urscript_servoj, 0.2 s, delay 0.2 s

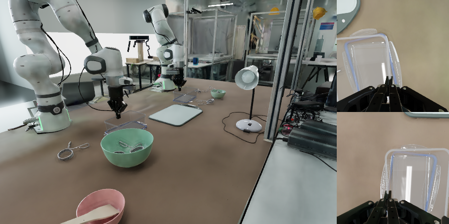R joints 24 -8 12 -165 4 157 -60, 287 -326 70, 0 0 -100, 100 5 0, 2. L joints 1 -22 -52 -174 -42 157 86, 248 351 71, 5 -2 -100, -99 10 -6, 2. Camera 1078 -961 465, -55 76 -36, 81 58 -1
servoj([0.4170, -0.1319, 0.2110, -2.8755, 0.0634, 2.7398, -1.0447]) # right
rq_move(249) # right
servoj([0.0144, -0.3900, -0.9037, -3.0371, -0.7290, 2.7407, 1.5083]) # left
rq_move(248) # left

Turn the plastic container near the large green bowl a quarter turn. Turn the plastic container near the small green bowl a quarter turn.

servoj([0.4160, -0.1300, 0.2110, -2.8737, 0.0633, 2.7399, -1.0444]) # right
rq_move(151) # right
servoj([0.0120, -0.3976, -0.9048, -3.0402, -0.7327, 2.7330, 1.5092]) # left
rq_move(169) # left
